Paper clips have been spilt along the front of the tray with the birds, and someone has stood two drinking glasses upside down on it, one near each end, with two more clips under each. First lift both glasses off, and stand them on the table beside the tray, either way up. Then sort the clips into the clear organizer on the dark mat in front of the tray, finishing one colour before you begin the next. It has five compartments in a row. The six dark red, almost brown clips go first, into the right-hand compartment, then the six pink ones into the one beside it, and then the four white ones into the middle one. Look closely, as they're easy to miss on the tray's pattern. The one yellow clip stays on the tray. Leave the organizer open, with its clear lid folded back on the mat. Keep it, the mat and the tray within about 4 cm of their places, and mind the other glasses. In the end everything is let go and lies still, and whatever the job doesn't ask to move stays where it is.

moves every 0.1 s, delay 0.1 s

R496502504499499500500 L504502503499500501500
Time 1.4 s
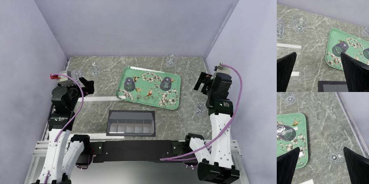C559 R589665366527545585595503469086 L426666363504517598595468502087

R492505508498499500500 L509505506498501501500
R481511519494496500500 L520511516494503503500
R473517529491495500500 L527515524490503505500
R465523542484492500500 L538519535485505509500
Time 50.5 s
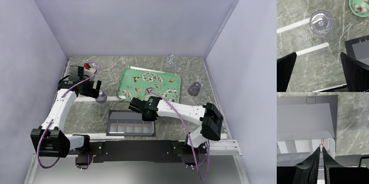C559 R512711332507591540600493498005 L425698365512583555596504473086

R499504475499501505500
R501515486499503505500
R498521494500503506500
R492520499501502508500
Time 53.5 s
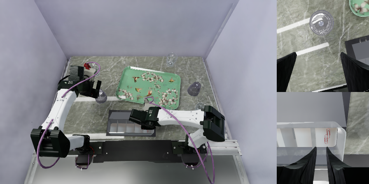C559 R509717324499591540600501498018 L425698365512583555596504473086

R503481525499498494500
R500493536499496493500
R493506554500494492500
R484515564501491493500
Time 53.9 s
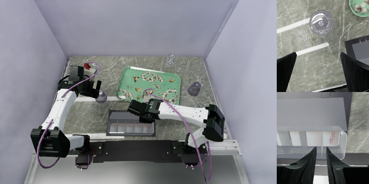C559 R506708332498591541600503498018 L425698365512583555596504473086

R475517574502488496500
R469516579504486498500
R465514582505484499500
R464514583505484500500
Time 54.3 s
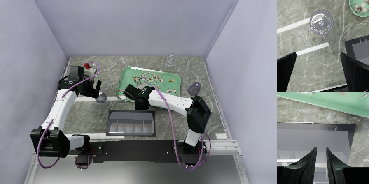C559 R499712353500591542600498504018 L425698365512583555596504473086

R465515581505484500500
R468515579505485500500
R472515573504486499500
R474514568504487499500
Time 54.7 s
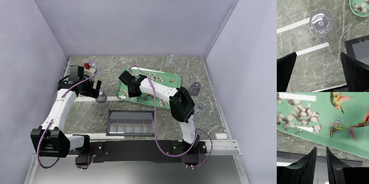C559 R487716378494588546599499515018 L425698365512583555596504473086

R479514560503489499500
R484515553501491498500
R490519542500493497500
R494524534498494496500
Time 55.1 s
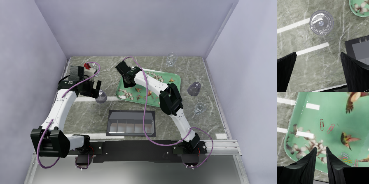C559 R477718397487585551597501523018 L425698365512583555596504473086

R502530519497496495500
R505532510497497495500
R509528503497498495500
R508523503498498497500
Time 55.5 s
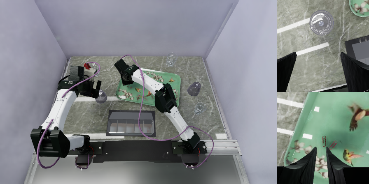C559 R475723403487586550597500526018 L425698365512583555596504473086

R507521504498499497500
R506518504
R505514505
R505513505
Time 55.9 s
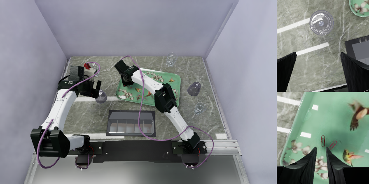C559 R475725402488586549596499527018 L425698365512583555596504473086

R505513506
R505513506
R505512505
R504508505
R501502503
hold
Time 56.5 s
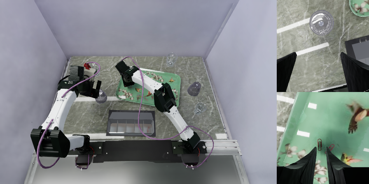C559 R477728404489587548596497527018 L425698365512583555596504473086

hold
R500501498
R500501498
R501501498
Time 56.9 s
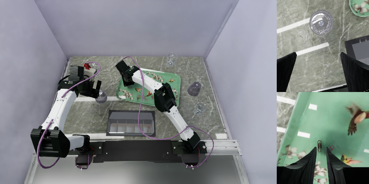C559 R477728404489587549596498527018 L425698365512583555596504473086

hold
hold
hold
R500497500
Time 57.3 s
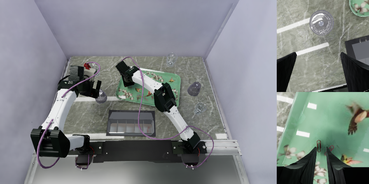C559 R477729404489587548596497527018 L425698365512583555596504473086

R500497500
R500497500
R500497500
R500497500
R500497500
R500497500
R500498500
R498498500500499501500
R497498500
R496498499500498501500
R495498499
R496500500
R497502501
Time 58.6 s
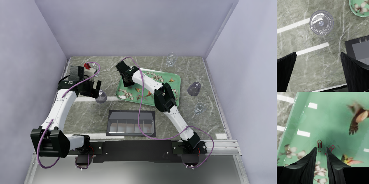C559 R477729404488587547596498527018 L425698365512583555596504473086

R497504501
R497506501
R497508501
R498509501
R497508501
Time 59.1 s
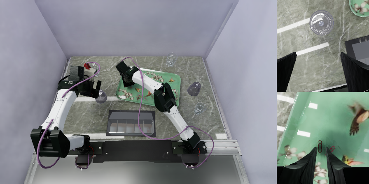C559 R477730404488587548596498528018 L425698365512583555596504473086

R497506501
R497505501
R498505500
R498505500
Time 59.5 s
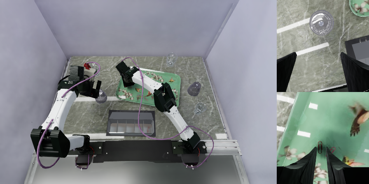C559 R476730404488587548596498528018 L425698365512583555596504473086

R498505500
R498504500
R499504500
R499504499
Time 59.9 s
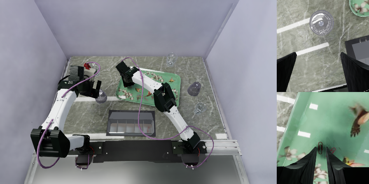C559 R476730404487587548596498528018 L425698365512583555596504473086

R500505499
R500504499
R500504498
R500503499
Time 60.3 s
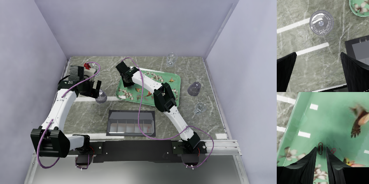C559 R476731404487587548596498528018 L425698365512583555596504473086

R500503499
R500503499
R500502499
R500502499
R500502499
R500502499
R500502499
R500502499
R500502499
R500502499
R500502499
R500502499
R500502499500499500488
R500502499500499500488
R500502499500499500492
R500502498
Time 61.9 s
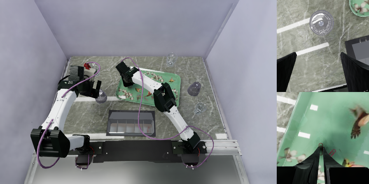C559 R476731405487586549596498529005 L425698365512583555596504473086

R501502497
R501502497
R501502497499500499506
R501502497
R501502497
R501502497
R501502497
R501502497
R501502497
R501502497
R501502497
R501502497
R502502498
R502502498
R502502498
R501495498
R502489498
R502475497
R502461497498501500500
